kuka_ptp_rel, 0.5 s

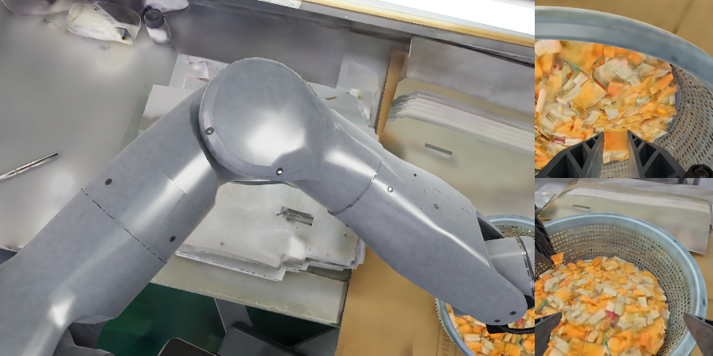R joints 5 49 -33 -119 51 6 34, 251 -401 155, 75 31 -58, 37 -93 -1, 82. L joints -1 -107 24 -79 48 -34 -38, 325 -272 105, 23 -34 -91, 87 48 4, 15. Camera 101 7 824, 32 14 -94, 40 -92 0

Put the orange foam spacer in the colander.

L: PTP_REL {A1 6.80, A2 -2.63, A3 -1.77, A4 5.90, A5 4.35, A6 -2.55, A7 -1.21}
L: GRIP(0.0)
